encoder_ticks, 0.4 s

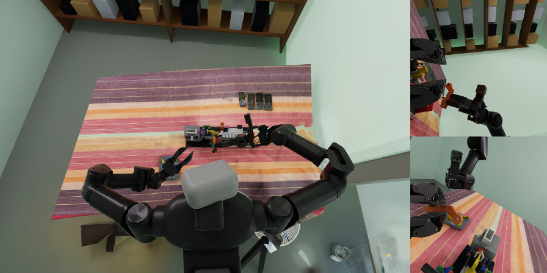R joints 110 -111 -91 -112 -110 36 28, 336 -60 253, -3 93 -37, 47 -31 -83, 12. L joints 115 120 46 -105 11 -59 52, 312 84 266, 62 -76 20, -75 -65 -13, 27. Camera 66 0 1286, 30 0 -96, -5 -100 -2
3305,787,1013,779,796,2456,2363,12,3362,3408,2572,856,2172,1380,2638,27

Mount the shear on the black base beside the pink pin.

3328,767,1013,796,744,2415,2371,0,3357,3429,2596,849,2149,1393,2646,27
